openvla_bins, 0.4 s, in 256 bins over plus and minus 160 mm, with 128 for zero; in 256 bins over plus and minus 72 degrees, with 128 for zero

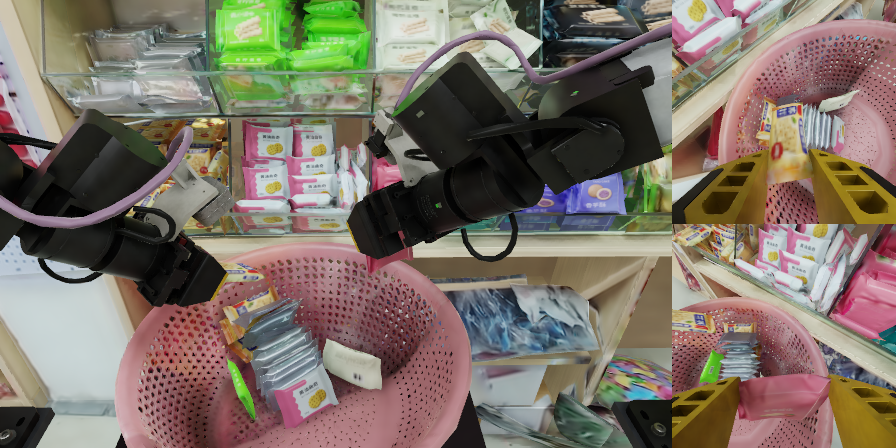R 59 -4 512, -45 19 88, 81 -34 48, 66. L -148 55 518, 50 30 81, 71 41 -58, 30. Camera 416, -1 -84 -55

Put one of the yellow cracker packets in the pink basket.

119 186 144 120 107 103 174 134 157 138 125 139 140 75
